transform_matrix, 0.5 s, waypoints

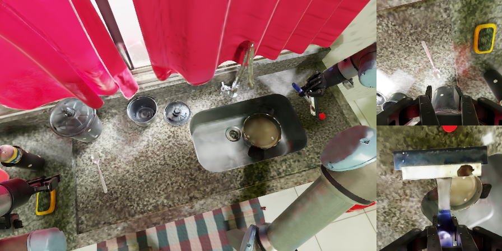R 626 -634 116, 10 46 -88, -87 48 15, 25. L 481 389 251, 37 -14 -92, 19 98 -7, 42. Camera 289 -16 919, 36 -9 -93, -25 -97 0
right matrix: -0.489 -0.866 0.101 0.626 -0.748 0.477 0.462 -0.634 -0.448 0.151 -0.881 0.116; gripper: 0.025
left matrix: -0.910 0.193 0.368 0.481 0.153 0.979 -0.137 0.389 -0.386 -0.068 -0.920 0.251; gripper: 0.042

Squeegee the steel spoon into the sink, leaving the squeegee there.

right matrix: -0.238 -0.971 0.007 0.579 -0.753 0.189 0.630 -0.723 -0.613 0.144 -0.777 0.124; gripper: 0.000
left matrix: -0.909 0.193 0.368 0.481 0.152 0.979 -0.137 0.389 -0.387 -0.068 -0.920 0.251
